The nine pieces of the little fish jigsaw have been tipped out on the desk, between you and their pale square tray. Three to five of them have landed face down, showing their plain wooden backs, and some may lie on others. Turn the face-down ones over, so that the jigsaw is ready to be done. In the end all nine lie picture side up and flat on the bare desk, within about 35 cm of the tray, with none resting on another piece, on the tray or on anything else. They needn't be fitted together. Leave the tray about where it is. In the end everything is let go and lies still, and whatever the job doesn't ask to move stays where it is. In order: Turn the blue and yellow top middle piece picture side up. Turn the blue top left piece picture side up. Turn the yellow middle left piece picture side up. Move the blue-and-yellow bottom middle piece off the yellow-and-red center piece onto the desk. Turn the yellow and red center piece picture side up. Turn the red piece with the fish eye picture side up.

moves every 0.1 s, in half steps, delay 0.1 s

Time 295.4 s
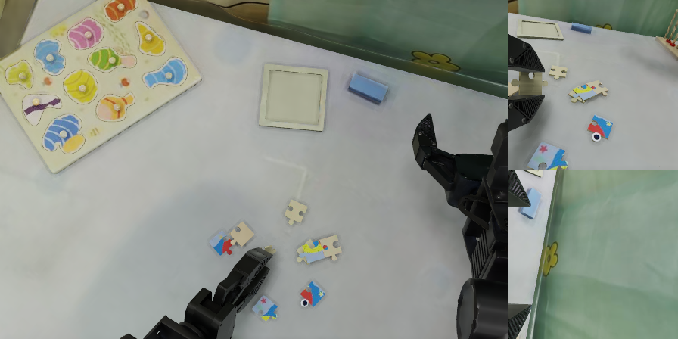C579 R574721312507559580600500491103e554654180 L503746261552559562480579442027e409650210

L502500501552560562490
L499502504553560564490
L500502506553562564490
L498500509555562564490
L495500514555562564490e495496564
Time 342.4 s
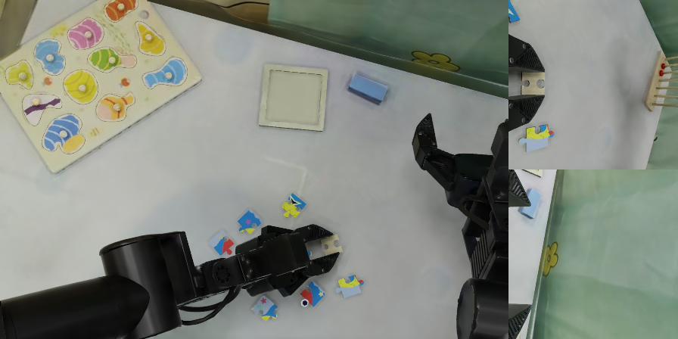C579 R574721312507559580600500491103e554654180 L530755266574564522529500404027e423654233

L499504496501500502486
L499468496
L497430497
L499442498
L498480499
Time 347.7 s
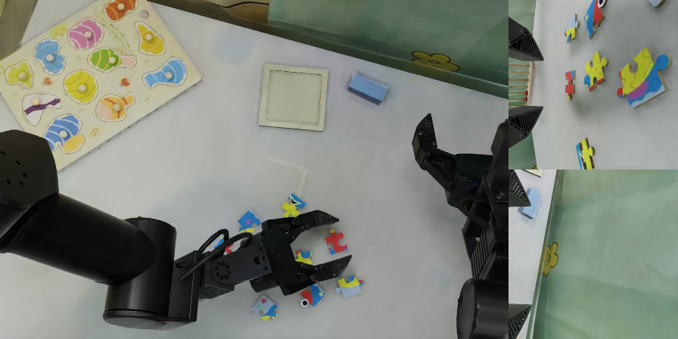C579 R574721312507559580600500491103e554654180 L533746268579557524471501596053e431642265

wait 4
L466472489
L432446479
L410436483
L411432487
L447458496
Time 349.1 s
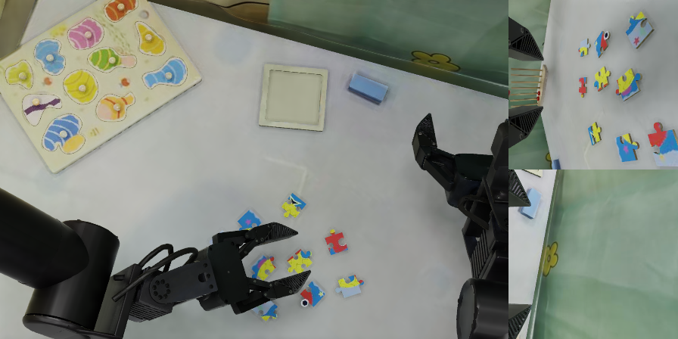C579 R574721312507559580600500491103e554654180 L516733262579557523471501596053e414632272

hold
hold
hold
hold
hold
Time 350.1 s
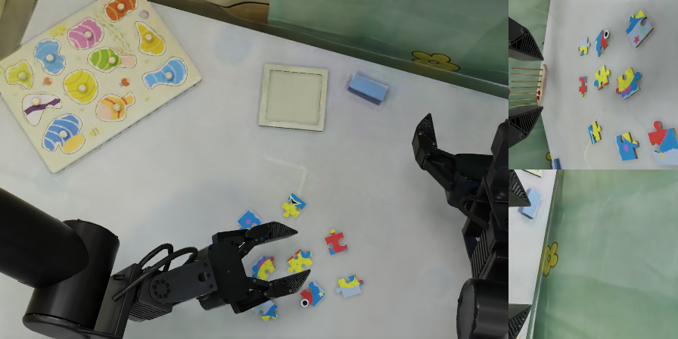C579 R574721312507559580600500491103e554654180 L516733262579557523471501596053e414632272

done
